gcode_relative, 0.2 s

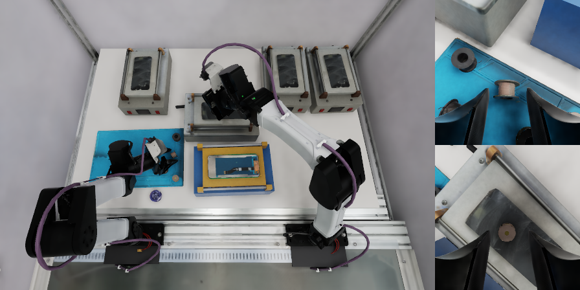R 417 25 137, 49 50 -71, 71 -70 0, 47. L 273 195 27, 50 -78 -37, -84 -54 0, 44. Camera 20 24 844, 34 0 -94, 0 -100 0

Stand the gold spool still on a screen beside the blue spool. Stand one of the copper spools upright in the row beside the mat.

T1 G91 G1 X-0.4 Y0.4 Z0.2 A-0.1 B0.1 C0.0 S46.7
T2 G91 G1 X0.3 Y0.0 Z0.8 A0.0 B0.0 C0.0 S44.6
